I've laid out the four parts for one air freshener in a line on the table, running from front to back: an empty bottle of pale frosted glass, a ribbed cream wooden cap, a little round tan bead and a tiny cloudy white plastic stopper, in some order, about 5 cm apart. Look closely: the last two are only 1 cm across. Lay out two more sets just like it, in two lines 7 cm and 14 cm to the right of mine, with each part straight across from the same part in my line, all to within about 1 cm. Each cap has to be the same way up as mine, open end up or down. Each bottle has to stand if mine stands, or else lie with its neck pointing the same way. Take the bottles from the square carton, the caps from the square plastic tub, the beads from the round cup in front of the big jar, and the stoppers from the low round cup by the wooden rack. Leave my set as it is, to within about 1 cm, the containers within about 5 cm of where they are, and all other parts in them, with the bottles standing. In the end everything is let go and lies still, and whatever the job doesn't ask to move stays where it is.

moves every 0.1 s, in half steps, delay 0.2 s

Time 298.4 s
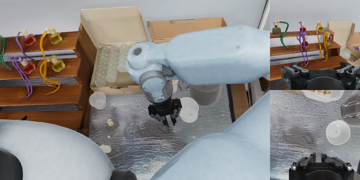C556 R498690341512599496599488512015e566581312 L378664347538526589592497462103e368619196

R549496556503508494500
R524520526
R506520503e491490509
R504508498e495484507
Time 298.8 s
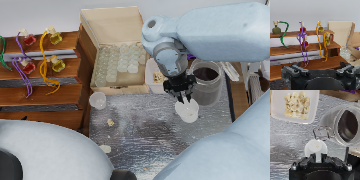C556 R508688353516599498599484507015e567575312 L378664347538526589592497462103e368619196

R502498504
hold
hold
hold
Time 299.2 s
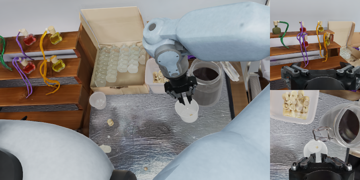C556 R509689353516599497598484507015e566574313 L378664347538526589592497462103e368619196

hold
R504516500500504500500
R506532499500508500500
R510560497500510500500
R512578497500514500500
R515576491498510500500
R513564493
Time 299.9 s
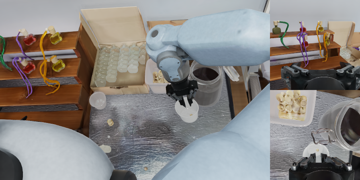C556 R510699353515599497599485499015e565578314 L378664347538526589592497462103e368619196

R508542495
R506528495
R502514500
R502506498
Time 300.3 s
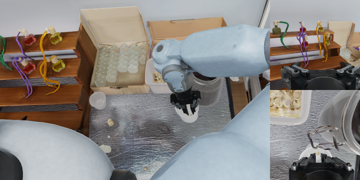C556 R512709353515599497599485498015e564583314 L378664347538526589592497462103e368619196

R500502498500500500491
R500504498500500500491
R500504498500500500495
hold
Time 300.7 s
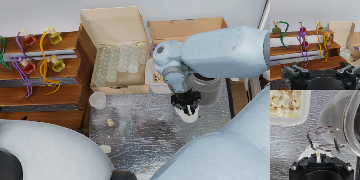C556 R512709353515599497599485498009e564584314 L378664347538526589592497462103e368619196

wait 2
R498480498
R494458501
R485416507
R477390508500498500500
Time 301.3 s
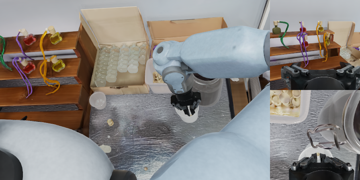C556 R512706351516599496599484498009e564582314 L378664347538526589592497462103e368619196

R442406485500486504500
R416436459503476506500
R399482429499468508500
R395510423499466510500
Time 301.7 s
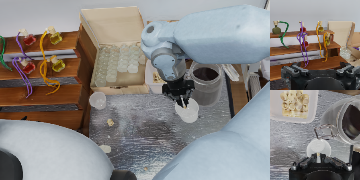C556 R502689348514599496599486505009e563576316 L378664347538526589592497462103e368619196

R396526415497466508500
R398528415495466509500
R398528415495466509500
R398528417497468508500
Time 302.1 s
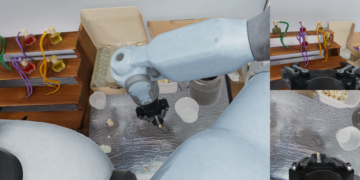C556 R480693333509600498595492529009e555580323 L378664347538526589592497462103e368619196

R398528415497468508500
R400530415497468508500
R428546438497476506500e428546529
R456560460498486504500e449548513
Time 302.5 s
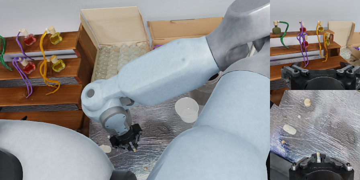C556 R459699316503600498587498550009e541589331 L378664347538526589592497462103e368619196

R487552487
R497536492
R500516504
R500506502
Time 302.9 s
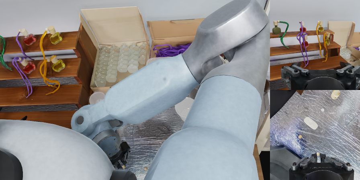C556 R454709311501600498583500555009e533597334 L378664347538526589592497462103e368619196

hold
hold
R500500502500500500511
R500500502500500500511
